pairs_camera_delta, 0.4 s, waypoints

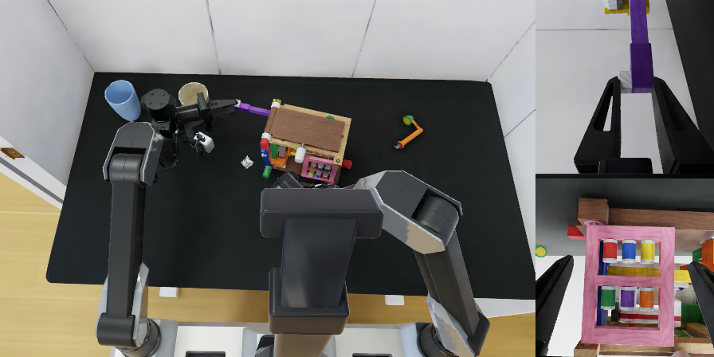R 119 14 961, 19 -36 91, -97 -22 11, 94. L -88 -183 988, 96 -25 10, 0 39 92, 26. Camera 968, -1 -39 -92

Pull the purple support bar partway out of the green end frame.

R: position x=+0 y=+0 z=+0 grip=+1 | L: position x=-8 y=-3 z=+0 rotation rx=+0.2 ry=-0.3 rz=-0.5 grip=-26
